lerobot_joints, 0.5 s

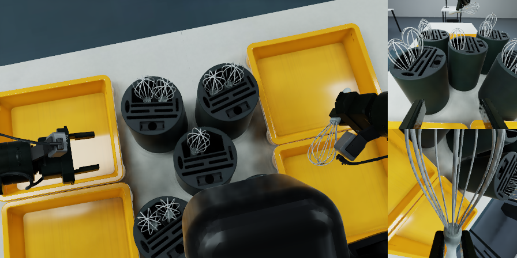R joints 14 -82 -35 -129 85 -65 -17, 293 -313 283, 28 34 -90, 66 60 44, 14. L joints -43 77 -38 -75 -24 -75 20, 341 227 248, -1 -95 -33, -100 -1 4, 62. Camera 146 41 1097, 23 -5 -97, -21 -98 0
{"right_j1.pos": 13.6, "right_j2.pos": -81.6, "right_j3.pos": -35.0, "right_j4.pos": -128.8, "right_j5.pos": 84.9, "right_j6.pos": -65.0, "right_j7.pos": -17.1, "right_grip.pos": 22, "left_j1.pos": -43.0, "left_j2.pos": 77.1, "left_j3.pos": -38.3, "left_j4.pos": -75.2, "left_j5.pos": -24.1, "left_j6.pos": -75.2, "left_j7.pos": 19.7, "left_grip.pos": 98}

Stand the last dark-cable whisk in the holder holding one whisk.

{"right_j1.pos": -3.8, "right_j2.pos": -64.1, "right_j3.pos": -15.9, "right_j4.pos": -124.0, "right_j5.pos": 74.0, "right_j6.pos": -59.2, "right_j7.pos": 1.7, "right_grip.pos": 0, "left_j1.pos": -43.0, "left_j2.pos": 77.1, "left_j3.pos": -38.3, "left_j4.pos": -75.2, "left_j5.pos": -24.1, "left_j6.pos": -75.2, "left_j7.pos": 19.7, "left_grip.pos": 100}
